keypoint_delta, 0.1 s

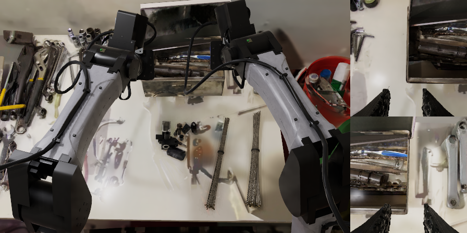R 115 678 520, 0 81 59, 100 0 0, 33. L -113 675 495, 0 81 59, 100 0 0, 33. Camera 855, -2 89 46, 100 3 0

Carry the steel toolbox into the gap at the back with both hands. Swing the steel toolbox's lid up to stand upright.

done
